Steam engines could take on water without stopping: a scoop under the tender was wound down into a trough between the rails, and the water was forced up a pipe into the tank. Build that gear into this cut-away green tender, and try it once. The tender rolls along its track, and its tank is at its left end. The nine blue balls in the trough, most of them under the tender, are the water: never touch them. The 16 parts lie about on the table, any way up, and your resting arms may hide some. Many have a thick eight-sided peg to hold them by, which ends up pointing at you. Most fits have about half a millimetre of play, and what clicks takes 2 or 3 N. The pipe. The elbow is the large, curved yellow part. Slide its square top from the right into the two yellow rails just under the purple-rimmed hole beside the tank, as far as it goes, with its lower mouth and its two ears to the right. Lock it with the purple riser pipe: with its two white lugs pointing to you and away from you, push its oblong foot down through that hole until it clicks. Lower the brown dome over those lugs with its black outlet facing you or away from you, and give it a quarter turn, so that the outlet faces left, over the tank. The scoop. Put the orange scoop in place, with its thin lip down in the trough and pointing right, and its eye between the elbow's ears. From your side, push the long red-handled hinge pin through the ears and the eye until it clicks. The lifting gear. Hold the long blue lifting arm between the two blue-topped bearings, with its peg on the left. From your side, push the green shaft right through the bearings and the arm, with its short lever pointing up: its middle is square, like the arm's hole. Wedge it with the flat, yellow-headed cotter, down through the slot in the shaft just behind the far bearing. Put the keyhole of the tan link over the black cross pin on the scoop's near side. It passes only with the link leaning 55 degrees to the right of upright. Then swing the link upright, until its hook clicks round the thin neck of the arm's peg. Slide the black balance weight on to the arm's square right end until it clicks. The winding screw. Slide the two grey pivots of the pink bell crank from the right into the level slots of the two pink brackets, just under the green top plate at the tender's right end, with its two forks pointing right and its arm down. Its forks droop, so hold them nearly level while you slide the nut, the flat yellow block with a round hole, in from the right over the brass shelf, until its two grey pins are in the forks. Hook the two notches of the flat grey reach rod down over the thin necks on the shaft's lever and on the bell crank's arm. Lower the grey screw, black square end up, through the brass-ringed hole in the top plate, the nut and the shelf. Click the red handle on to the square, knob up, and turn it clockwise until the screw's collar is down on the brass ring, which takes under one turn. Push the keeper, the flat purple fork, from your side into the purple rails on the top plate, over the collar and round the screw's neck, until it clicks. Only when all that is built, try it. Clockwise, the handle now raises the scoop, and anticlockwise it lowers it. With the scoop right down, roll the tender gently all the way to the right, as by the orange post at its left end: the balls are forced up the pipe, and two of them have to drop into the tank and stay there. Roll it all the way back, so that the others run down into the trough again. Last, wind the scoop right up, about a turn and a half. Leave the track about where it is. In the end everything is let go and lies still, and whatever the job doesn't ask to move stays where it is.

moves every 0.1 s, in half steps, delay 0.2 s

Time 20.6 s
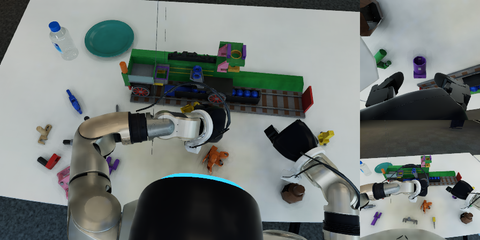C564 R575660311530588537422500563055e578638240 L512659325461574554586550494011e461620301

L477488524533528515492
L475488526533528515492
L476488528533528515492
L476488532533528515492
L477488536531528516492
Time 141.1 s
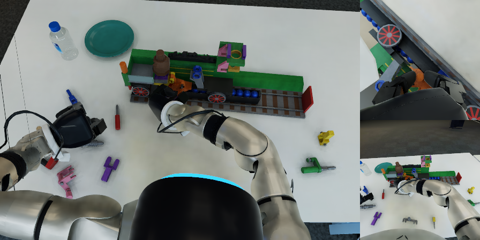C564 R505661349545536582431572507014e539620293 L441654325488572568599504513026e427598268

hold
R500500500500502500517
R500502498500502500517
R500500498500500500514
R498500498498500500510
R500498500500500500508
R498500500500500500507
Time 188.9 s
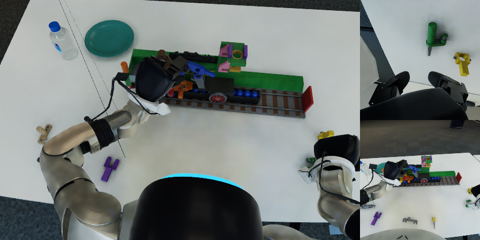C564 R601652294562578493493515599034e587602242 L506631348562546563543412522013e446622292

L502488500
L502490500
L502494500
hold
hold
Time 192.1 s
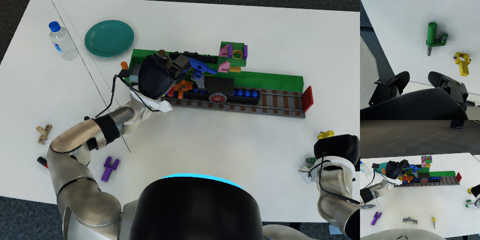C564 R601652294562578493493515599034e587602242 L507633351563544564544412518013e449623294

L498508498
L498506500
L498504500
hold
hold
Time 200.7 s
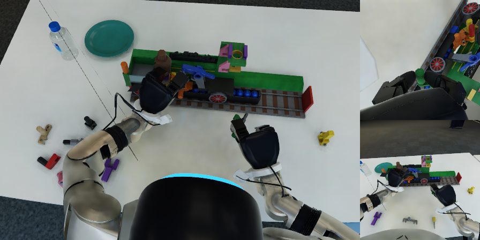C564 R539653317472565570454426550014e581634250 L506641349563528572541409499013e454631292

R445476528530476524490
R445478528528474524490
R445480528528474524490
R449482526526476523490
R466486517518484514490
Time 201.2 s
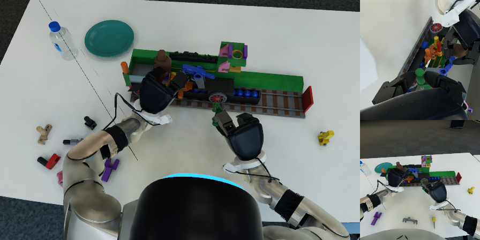C564 R526648324447542574463410524014e575640257 L506641349563528572541409499013e454631292

R474488514514488512490
R474486514516488512490
R472484514516488514490
R478488513514490510490
R485488510509494507490
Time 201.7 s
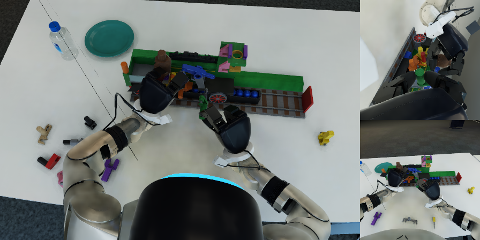C564 R519646327435527571471405509014e570642264 L506641349563528572541409499013e454631292

R490490512507496505490
R492488515507496505490
R490488518507496507490
R490488518507496507490
R492488515505496505490
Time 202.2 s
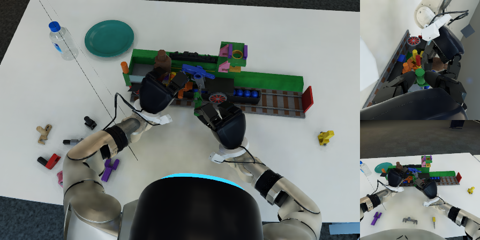C564 R517645329431521570474404504014e567643267 L506641349563528572541409499013e454631292

R496490511
R497490507
R497488505
R496488503
R496488503e494504499
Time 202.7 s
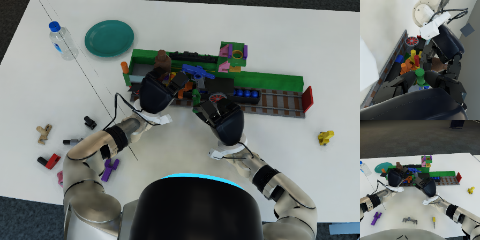C564 R516646330430520569475403503014e565643269 L506641349563528572541409499013e454631292

R498490502
R500494502
hold
hold
hold
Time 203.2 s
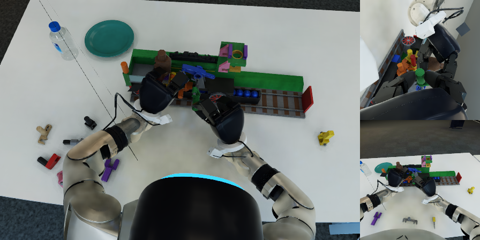C564 R516644331430518569477403501014e564643270 L506641349563528572541409499013e454631292

R499500506502498498490
R500498512502496498490
R500496514502494498490
R500496514
R500496516
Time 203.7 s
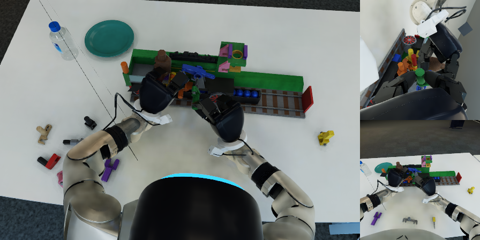C564 R516644332429519568474403500014e564642271 L506641349563528572541409499013e454631292

R500498512
R501498508
R501496508
R501496508
R503496508
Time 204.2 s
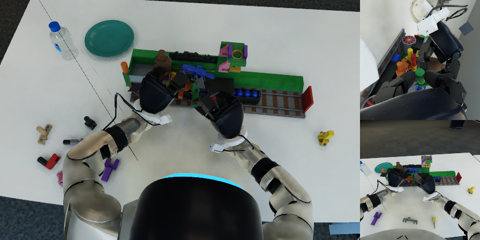C564 R515644334427519566474403499014e563641273 L506641349563528572541409499013e454631292

R503496508
R503496508
R503496508
R505494507
R505496505
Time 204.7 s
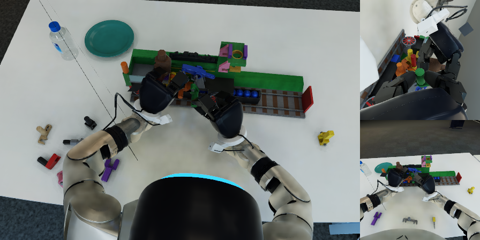C564 R515644334427519566475403499014e563641273 L506641349563528572541409499013e454631292

R505494505
R507492509
R508490513500506498490
R509492517500506498490
R511492521500506498490
R500500500500500500490
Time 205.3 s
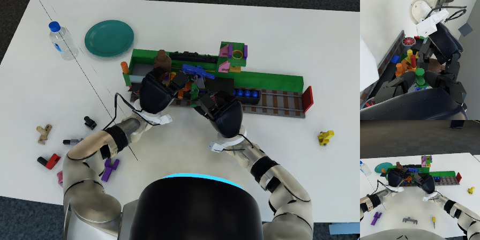C564 R514644334426519565475403500014e563641273 L506641349563528572541409499013e454631292

R500500500500500500490
hold
hold
hold
R507500505
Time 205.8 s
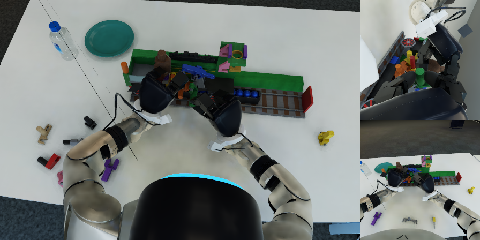C564 R514644334426519564474403500014e563641274 L506641349563528572541409499013e454631292

R513498506500500498490
R515498508
R512498512
R511498517
R500500500500500500490
R500500500
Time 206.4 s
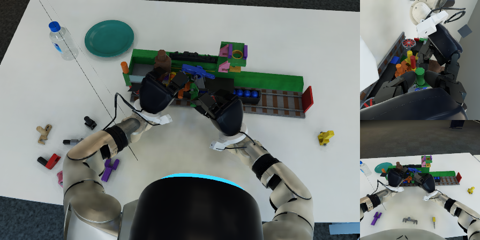C564 R514644334424520561474403499014e563640274 L506641349563528572541409499013e454631292

hold
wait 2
R507498505496500501490
R511496508492498501490
R510496513494498501490
R509498517
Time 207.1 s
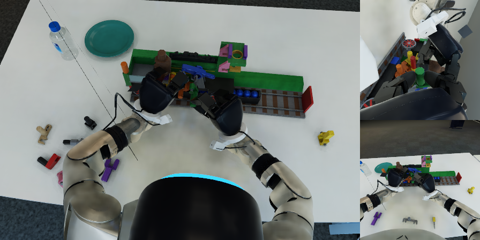C564 R515644334423521560474403500014e563640275 L506641349563528572541409499013e454631292

R509500521
R500500500500500500490
R500500500500500500490
hold
hold
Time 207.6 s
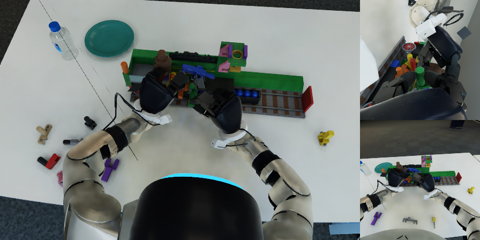C564 R514644335421521558475403501014e562639276 L506641349563528572541409499013e454631292

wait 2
R500500498
R499500494
R499500490
R500500488
R496498486496494503490
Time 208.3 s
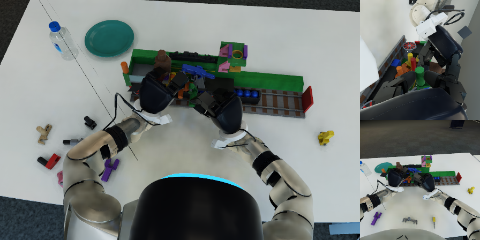C564 R515644335422522559474404501014e563639275 L506641349563528572541409499013e454631292

R496500488495492505490
R499500490491492505490
R499500490491492505490
R501498490491492505490
R498498488491492505490
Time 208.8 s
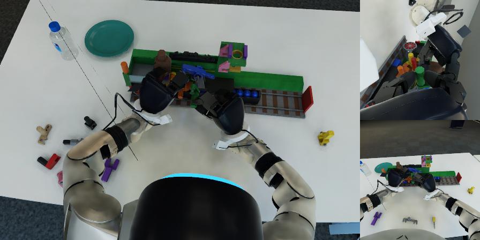C564 R516644334421523557475403505014e564639275 L506641349563528572541409499013e454631292

R498500488491492505490
R498500488491492505490
R497500492494492503490
R495500495496494503490
R495500495
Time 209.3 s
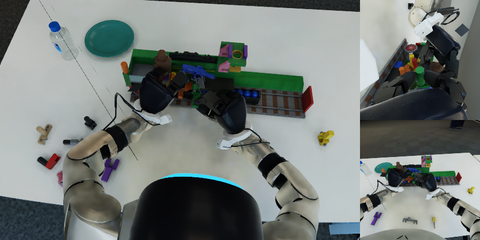C564 R516644333419525554477403510014e566638274 L506641349563528572541409499013e454631292

R495498495
R495498495
R495498495
R495498495
R495496495
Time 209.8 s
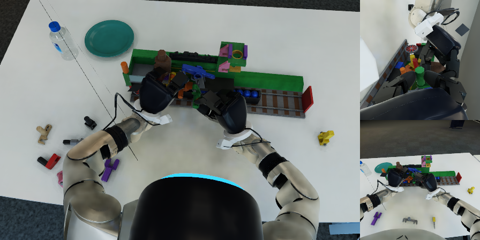C564 R516644333419525553477403510014e566638274 L506641349563528572541409499013e454631292

R495498497
R495498497
hold
hold
hold
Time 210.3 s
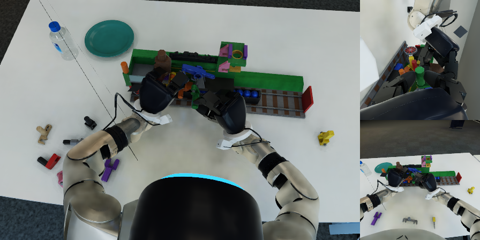C564 R516643333418524552477403510014e565638274 L506641349563528572541409499013e454631292

R502502502
R503500506
R503500508
R501498508
R501498508
R501498508
R501498508
R501498508
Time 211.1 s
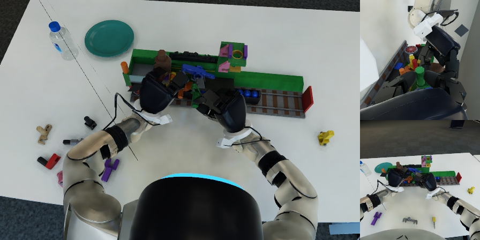C564 R516644334418525552477403510014e565638275 L506641349563528572541409499013e454631292

R503498506
R502498502
hold
hold
hold
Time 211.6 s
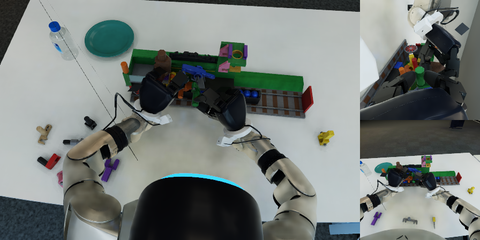C564 R516644335418525552477403510014e564638276 L506641349563528572541409499013e454631292

R500496502
R501496504502500502490
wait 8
R499500506
R499500510
R502502514
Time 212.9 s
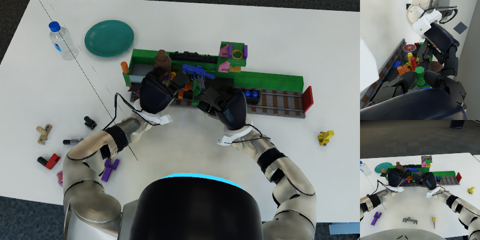C564 R516643336418524552478403509014e564637277 L506641349563528572541409499013e454631292

R504504514
R504502516
R504502516
R504502514
R504502512
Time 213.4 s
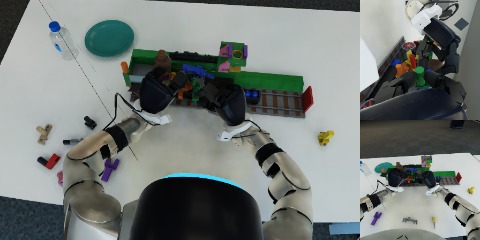C564 R516643339418524552478403509014e561636279 L506641349563528573541409499013e454631292

R504502512
R503502508
R503502504
hold
hold
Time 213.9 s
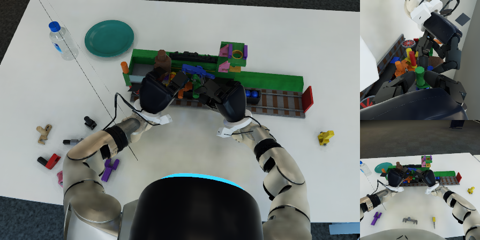C564 R517643341418523552478403509014e559635281 L506641349563528572541409499013e454631292

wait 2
L500500500502500500517
L500500500502500500517
L500500500500500500514
L500500500500500502509
L500500500500500502507
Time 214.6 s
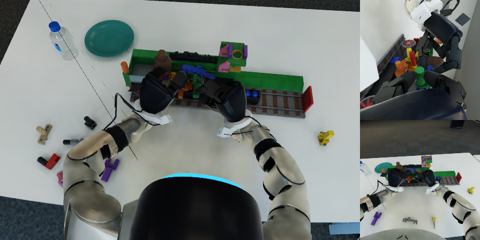C564 R517643341418524552478403509014e559635281 L506641349563527573541409499017e454631292

L500500498500500500506
L500500500500500500506
L498500500500500500505
L486496488500500500505
L476492473500500500505
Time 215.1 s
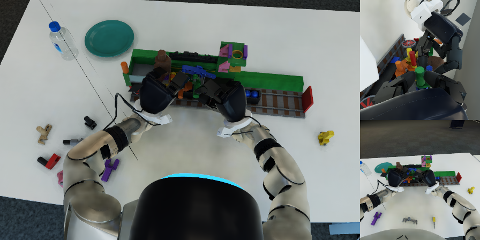C564 R517643341418524552478403509014e559635281 L506640349563527573541409499020e452631291

L472488458491506507505
L474484449484514512505
L481488450476520518500e439468469
L489494453470522518500e452466475
L492494457471524520500
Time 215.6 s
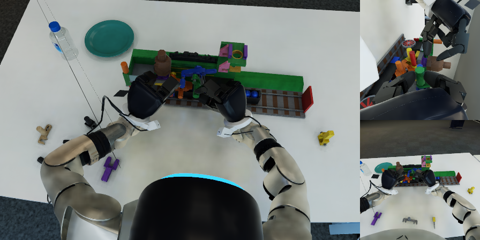C564 R517643341418524552478403509014e559635281 L499639341563539567550413504020e443626287

L490492459471524522500
L490494461469522521500
L488496459467522521500
L488498459467522521500
L488498459467522521500
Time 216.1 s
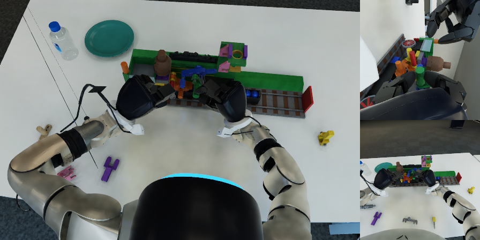C564 R517643341418524552478403509014e559635281 L496639332562565544568427511020e435616283

L488498459467522521500
L486498460467522521500
L484496460467522523500
L482498462467520523500
L481498464467520523500
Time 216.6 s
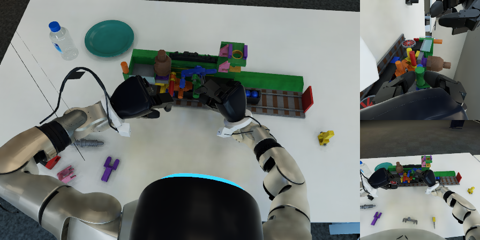C564 R517643341418524552478403509014e559635281 L493638323552584517583446512020e432608281

L481498464467520523500
L481496464467518523500
L481496464467518523500
L481496464467518521500
L481494464467518521500
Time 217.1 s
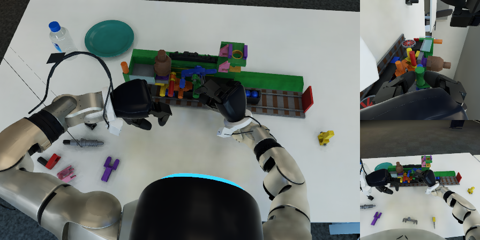C564 R517643341418524552478403509014e559635281 L488639314533594489594468507020e433603282

L485494464467518521500
L485494464467518521500
L491496477477512511500
L493496479479510509500
L493496481479510511500
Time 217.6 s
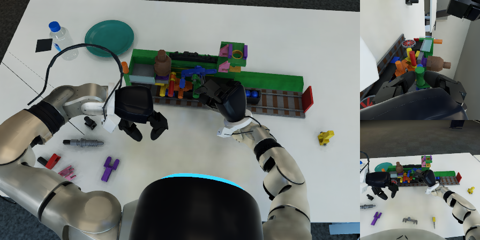C564 R517643341418524552478403509014e559635281 L484638307511593465599487497020e434601285

L493494481479510511500
L496494488484504504500
L497494490488502504500
L497494490488504504500
L498494488487506506500
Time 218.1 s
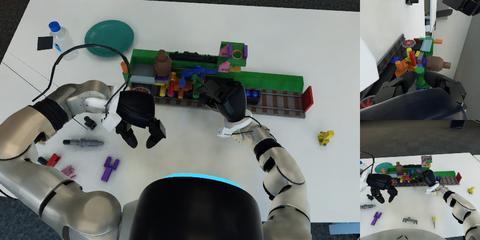C564 R517643341418524552478403509014e559635281 L482638303499589455599496490020e435600286

L498494486485506506500
L498494486485506506500
L501496492490502501500
L504496497493500497500
L504496501
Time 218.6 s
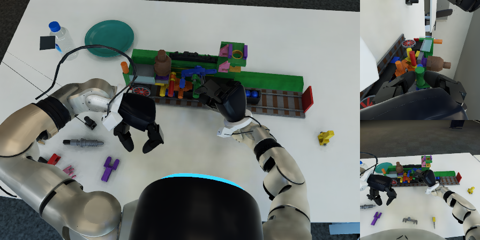C564 R517643341418524552478403509014e559635281 L480638300490585448599503485020e436600287

L504496501
L504494501
L504496501
L502496502
hold
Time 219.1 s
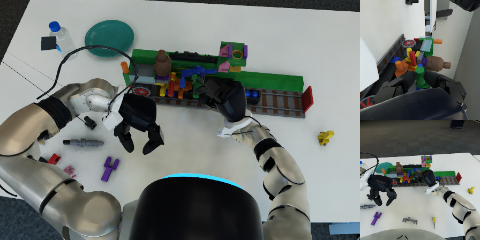C564 R517643341418524552478403509014e559635281 L481638300490584447599502484020e436600287

hold
hold
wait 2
R501500504500502502490
R503500506
R503500510501504504490
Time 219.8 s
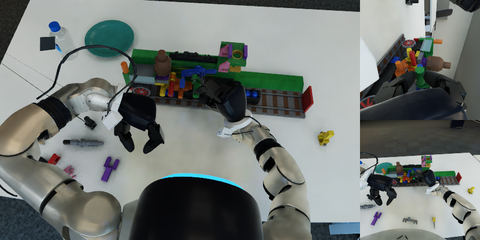C564 R517643341418524552478403509014e559635282 L481637300492584447599501485020e436600287

R503500510
R504500512500504502490
R504500514500506500490
R504500514
R504500512502506500490
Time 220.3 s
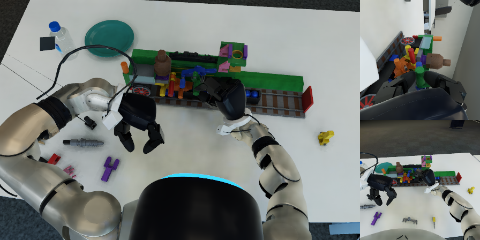C564 R517643343419523554479403509014e557635283 L481637300492584447599500485020e436600287

R503500510502506500490
R503500508502506500490
R504500512502508500490
R504498512502512500490
R500500500500500500490
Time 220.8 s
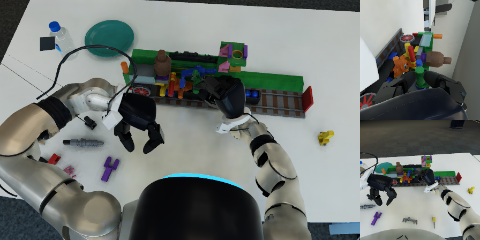C564 R517643344420522555480403509014e555634284 L481637300492584447599500485020e436600287

R500500500
hold
hold
hold
hold
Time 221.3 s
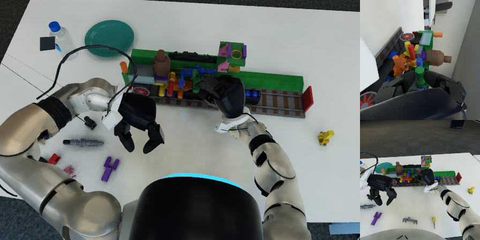C564 R517643345420522556479403509014e555634284 L481637300492584447599500485020e436600287

R498500502500506500490
R499500504502510500490
R501500508502512500490
R503500510502512500490
R503498508500510500490
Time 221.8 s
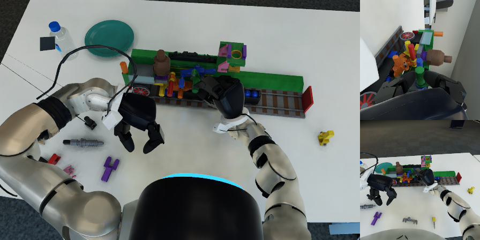C564 R516643345422522559479403508014e555635283 L481637300492584447599500485020e436600287

R503498506500508502490
R503498506
R503500506
R500500500500500500490
hold
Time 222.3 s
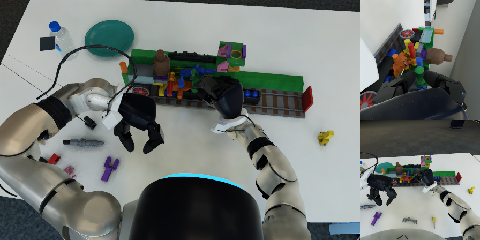C564 R516643345424522561479403508014e555636283 L481637300492584447599500485020e436600287

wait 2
R503498504
R503498506498502502490
R503498510
R504498512
R500500500500500500490
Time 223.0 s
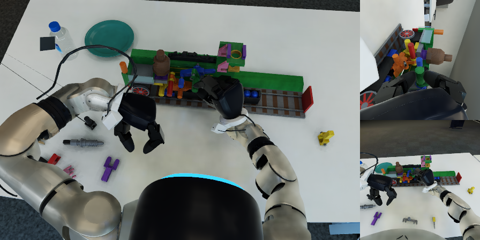C564 R516643345423522560479403508014e555635283 L481637300492584447599500485020e436600287

R500500500500500500490
hold
hold
hold
hold
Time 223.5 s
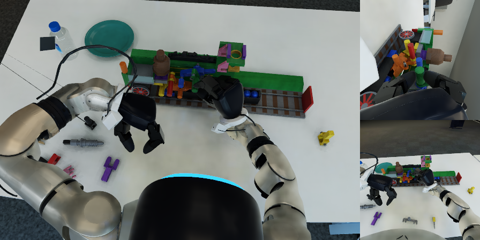C564 R516643345423521560479402508014e555635283 L481637300492584447599500485020e436600287

hold
R502500500
R502500500500500500520
R500500500500500500520
R502500500500500500514
R502500500500500500511
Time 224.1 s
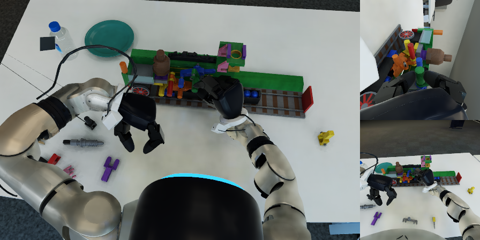C564 R516643345423521560480402508018e555635283 L481637300492584447599500485020e436600287

R502500500500500500508
R502500500500500500507
R500500500500500500506
R500500500500500500505
R518494485500500500505
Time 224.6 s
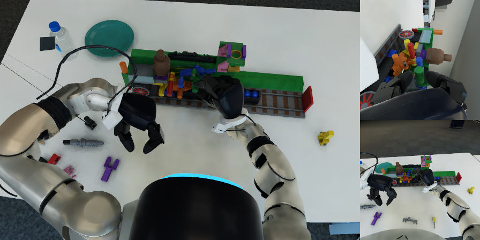C564 R516643345423521560480402508023e557635282 L481637300492584447599500485020e436600287

R536488470498500498505
R544480455489494492505
R535472450480486487505
R531468451475482481505
R526470456471482480505
R526472456471482480505
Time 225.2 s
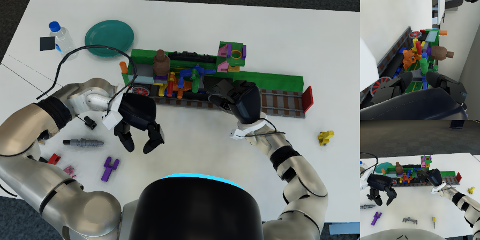C564 R527641338424537554467407518023e571632274 L481637300492584447599500485020e436600287

R528474456471482478505
R528470457471480478505
R530470459471482478505
R530472459471482478505 L520510497
R532476457471482478505 L540520494
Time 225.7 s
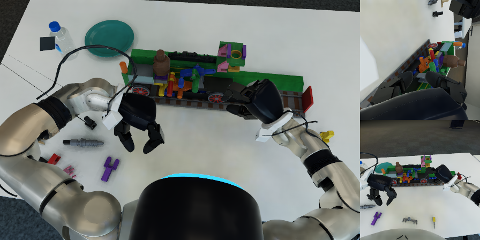C564 R535636328429563532446423534023e581622267 L481637300492584447599500485020e437601288

R530476459471484480505 L559532491500500502506
R531478463473486482505 L567536490502500502506
R524482472480490487505e505484491 L555532492502498502506
R525484476482490486505 L555532492502498502507
R527480478484492486505 L561534491502498502507
